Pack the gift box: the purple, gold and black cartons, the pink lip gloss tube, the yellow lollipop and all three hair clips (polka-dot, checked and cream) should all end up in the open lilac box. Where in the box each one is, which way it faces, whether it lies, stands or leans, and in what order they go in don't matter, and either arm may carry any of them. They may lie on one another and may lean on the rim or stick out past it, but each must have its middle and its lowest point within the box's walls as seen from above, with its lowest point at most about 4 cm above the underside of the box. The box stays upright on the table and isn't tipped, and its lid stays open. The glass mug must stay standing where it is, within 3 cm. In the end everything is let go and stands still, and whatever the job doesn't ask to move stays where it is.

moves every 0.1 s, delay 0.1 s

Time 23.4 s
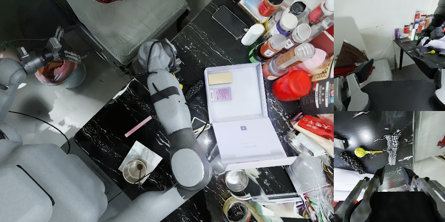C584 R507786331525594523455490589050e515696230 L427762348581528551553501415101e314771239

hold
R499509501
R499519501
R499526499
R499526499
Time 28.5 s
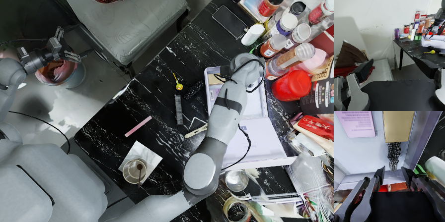C584 R581790315532594515492487599049e521703223 L427762348581528551553501415101e314771239

R446478491499489502500
R441485488496484504500
R442487488495480505500
R446488488494478504500
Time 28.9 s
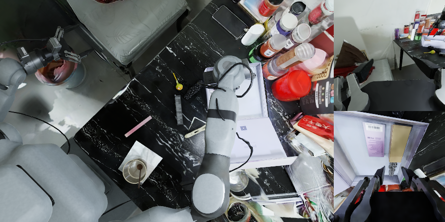C584 R561782311526595517476490597049e526693212 L427762348581528551553501415101e314771239

R449488487494478503500
R449489489494478503500
R451490488494479503500e495477497
R456499489495483502500e493479500
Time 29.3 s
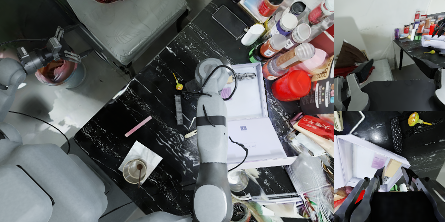C584 R539778306515598515447496585049e527688208 L427762348581528551553501415101e314771239

R464508489495486500500
R475520492496490500500
R485524496498493500500
R493520496498497501500
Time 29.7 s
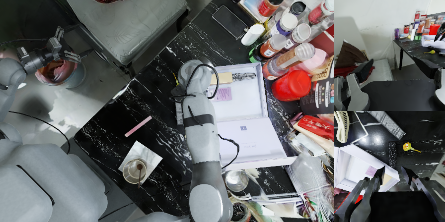C584 R527782304513598512433500574049e525684208 L427762348581528551553501415101e314771239

R497513498
R499505500
R500503500
hold
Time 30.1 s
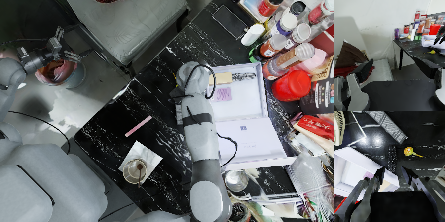C584 R525787303512599511432500573049e526686209 L427762348581528551553501415101e314771239

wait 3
R500506499500500500505
R500511499500500500505
R499519498
R499523498
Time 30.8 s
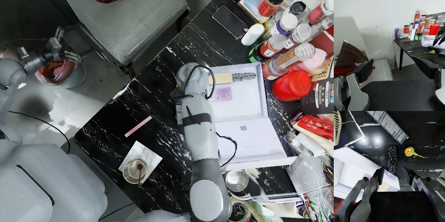C584 R526790303512599511432500573053e526688210 L427762348581528551553501415101e314771239

R499521498
R499516499
R499510500
R500507500
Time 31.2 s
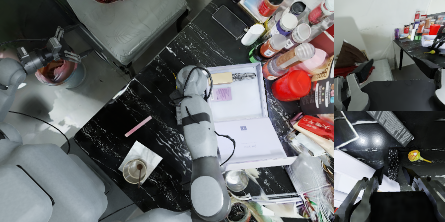C584 R525797303512599511432500573054e526691211 L427762348581528551553501415101e314771239

R500503500
hold
hold
hold
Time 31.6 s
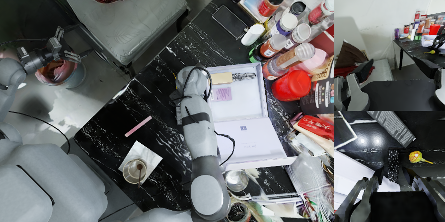C584 R525799303512599511432500573054e526692211 L427762348581528551553501415101e314771239

R500500500500500499460
R500500500500500499460
R499500500500500500465
R500499500500500500483
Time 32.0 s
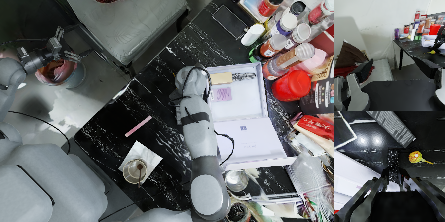C584 R525799303512599511432500573024e526692211 L427762348581528551553501415101e314771239

R501499500500500500484
R501499500500500500484
R500491498
R500483496
R502463493
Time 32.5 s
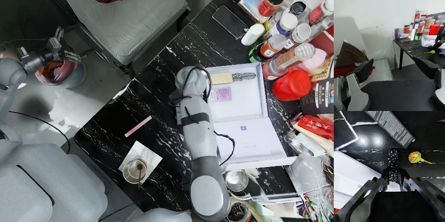C584 R525797302512599510432501573024e526690210 L427762348581528551553501415101e314771239

R503448490500501500490
R517442492501508499490
R528446491501514499490
R546472495501519499490e495481494
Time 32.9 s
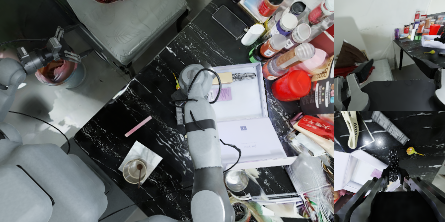C584 R529778297512599509437501578024e526682205 L427762348581528551553501415101e314771239

R557494500502522499490e495492505
R563509498500523499490
R562511500500523500490
R558513500500521500490
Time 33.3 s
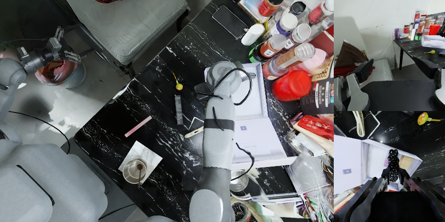C584 R551774297515599506464500593024e525680206 L427762348581528551553501415101e314771239

R557514500500520500490e494518525
R548522500500515500490e494521526
R542528499499511499490
R527533498500506500490
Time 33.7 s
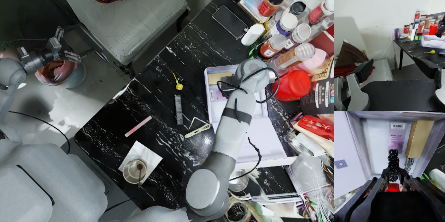C584 R571781297516599502487500599024e523688215 L427762348581528551553501415101e314771239

R517533499
R510528499
R505524500
R503516500
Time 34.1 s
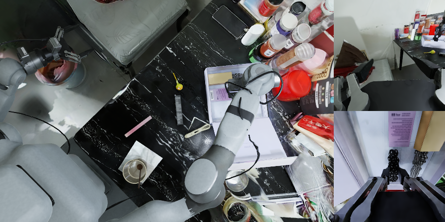C584 R578793296516599502491500600024e523697219 L427762348581528551553501415101e314771239

R501510500
R501505501
R500502501
hold
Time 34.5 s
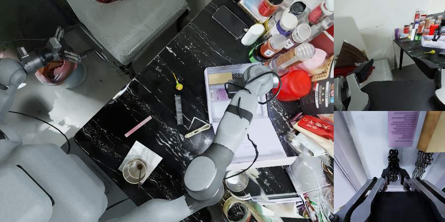C584 R578797296516599502491500600024e523699221 L427762348581528551553501415101e314771239

hold
hold
R500501500499500500525
R500501500500500500525
R499495500500500499519
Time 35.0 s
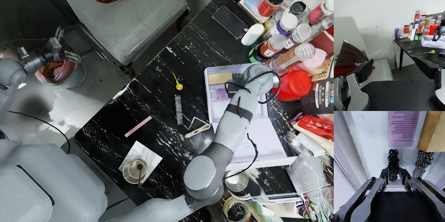C584 R578797297516599501491500600036e522699221 L427762348581528551553501415101e314771239

R500488498499501499505
R496476499497502494500
R490469499496503489500
R484472500494496483500
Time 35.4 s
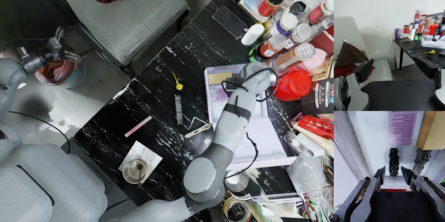C584 R578791296522597498494503600047e522694220 L427762348581528551553501415101e314771239

R484479498493491479500
R481489499494485480500
R482492499495480482500
R483495496497478484500
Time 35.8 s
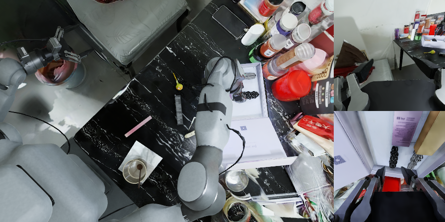C584 R573782296550586497482514597047e519681217 L427762348581528551553501415101e314771239

R482496495499477486500
R480497492500476489500e507482472
R477498492501475490500e509486468
R474499492503475494500
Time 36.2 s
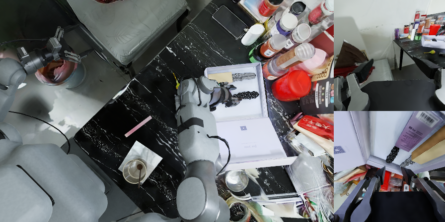C584 R568779296566573518454520586047e520671208 L427762348581528551553501415101e314771239

R471500491502474497500
R472498488502474499500
R469499488501474501500
R466498486498475505500
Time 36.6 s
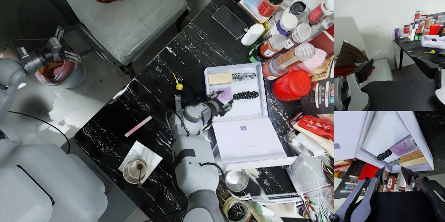C584 R556778294556569546425520563047e522666192 L427762348581528551553501415101e314771239

R465498486496476507500
R465495488494479508500
R464496487490481509500
R463493491487482508500
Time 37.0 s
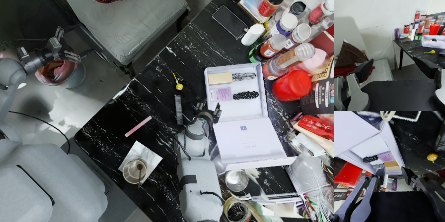C584 R539778289529578555406513531047e522661178 L427762348581528551553501415101e314771239

R465494492484484508500
R464495495482486507500
R465496496481488505500
R466503498483490504500e473479545
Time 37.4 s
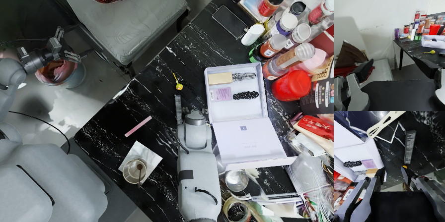C584 R521778283507593536400505506047e516655182 L427762348581528551553501415101e314771239

R470510500486491503500e471482549
R483517497489493500500
R491520499493494499500
R495518499496497500500
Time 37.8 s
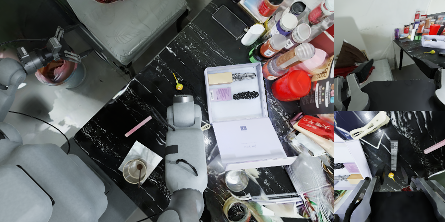C584 R510783282500598519400501493047e508650198 L427762348581528551553501415101e314771239

R497512501e489498518
R500505502e488494513
R503501500
R502499501
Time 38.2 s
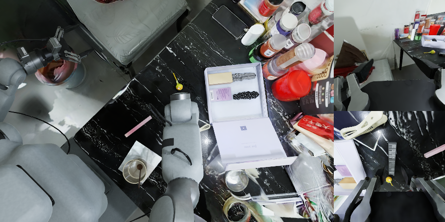C584 R508787282499599516400501491047e506650204 L427762348581528551553501415101e314771239

hold
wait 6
R501509500
R501518500
R501525498
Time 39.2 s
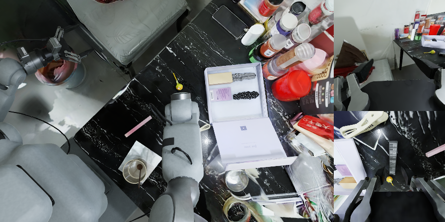C584 R509789283499599517400501491047e506651205 L427762348581528551553501415101e314771239

R500526498
R500520498
R500513498
R502506500
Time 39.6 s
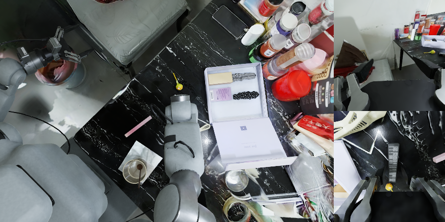C584 R509797282499599517400500491047e508655208 L427762348581528551553501415101e314771239

R501503500
hold
hold
hold
R501501499499500500460
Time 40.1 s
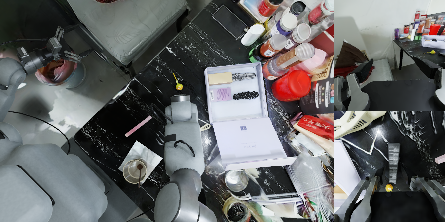C584 R509798283499599517400501491047e508656209 L427762348581528551553501415101e314771239

R501501499499500500460
R500500500500500500465
R500500500500500500478
R500500499500500500478
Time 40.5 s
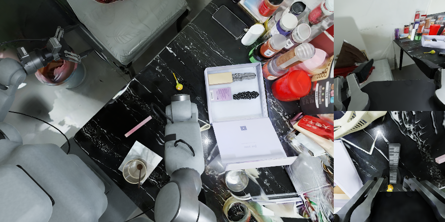C584 R509798283499599516400501491023e508656209 L427762348581528551553501415101e314771239

R500500499500500500478
R500492499
R501484499
R509465501502506499490
R516451501504510498490
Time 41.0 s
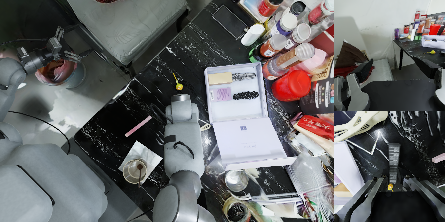C584 R509794282499599516400501493023e507653207 L427762348581528551553501415101e314771239

R525451502505517497490
R528460499504524498490
R534471497503525498490
R540477497503525497490
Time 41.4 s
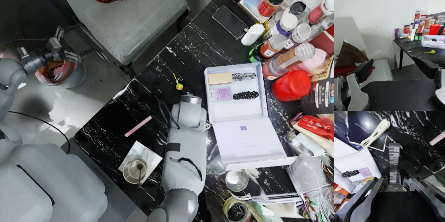C584 R519777281506598520402502521023e502644198 L427762348581528551553501415101e314771239

R543488497503526498490
R544495498503526498490
R545501499503526500490e514511501
R543503502502525501490e522517500
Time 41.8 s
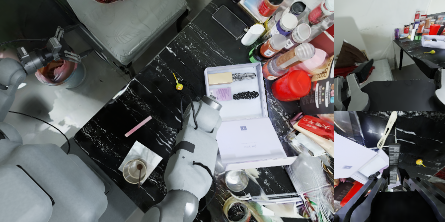C584 R536773280516597520418502557023e499643199 L427762348581528551553501415101e314771239

R542504507503526504490
R540502513503526504490
R544503512501526503490
R542505514501525504490e525532512
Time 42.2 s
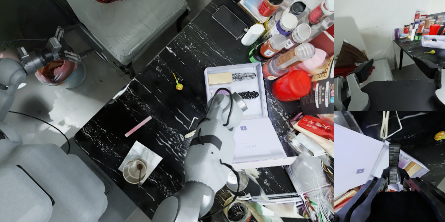C584 R552775282517597515446496584023e507651203 L427762348581528551553501415101e314771239

R542510512501524503490e530538507
R538514513502524504490
R532520511501519503490
R531524508501516501490e518537511
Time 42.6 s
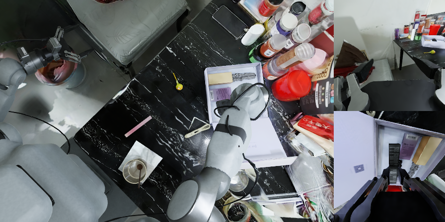C584 R567780285516598510478494597023e515664209 L427762348581528551553501415101e314771239

R523528504500510501490e518536506
R516529503501505502490
R510524502
R507520501
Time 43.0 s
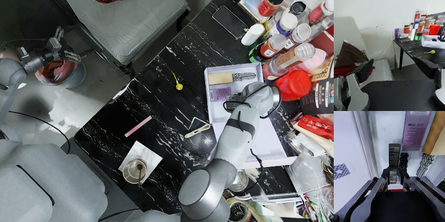C584 R576791286515598508490494599023e520676212 L427762348581528551553501415101e314771239

R504514501
R502509501e507512497
R501503502e506509496
R500501502
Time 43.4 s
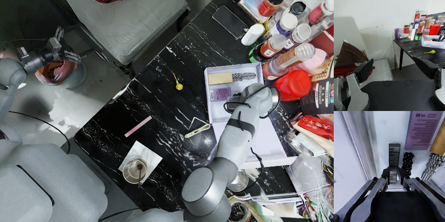C584 R577797286516598508490494599023e522681213 L427762348581528551553501415101e314771239

hold
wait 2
R501499500500501500514
R500499500500501500509
R499492501500500500507
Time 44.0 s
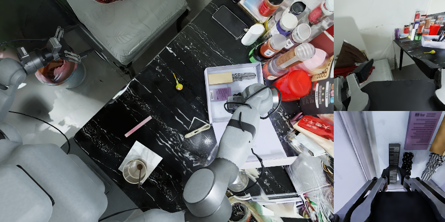C584 R577797287515598508491493599027e523682212 L427762348581528551553501415101e314771239

R499486501
R493469500e501485487
R486458498e499477481
R465457498501497500500
